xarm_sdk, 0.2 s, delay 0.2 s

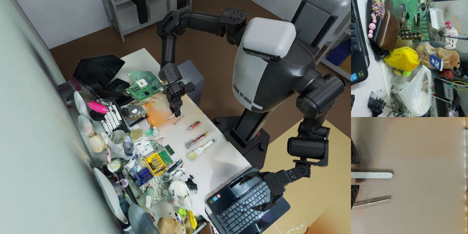R 320 -266 14, 1 0 -100, 1 100 0, 28. L 380 337 194, 78 -22 -58, -27 -96 0, 92. Camera 701 301 1085, -30 -43 -85, -82 57 0
right.set_servo_cartesian([319.7, -266.0, 14.3, -179.9, 0.4, 179.5])
right.set_gripper_position(262)
left.set_servo_cartesian([380.3, 337.0, 193.9, -180.0, -54.5, -15.8])
left.set_gripper_position(850)

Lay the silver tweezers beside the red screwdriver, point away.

right.set_servo_cartesian([319.8, -265.9, 12.2, -179.9, 0.4, 179.6])
right.set_gripper_position(219)
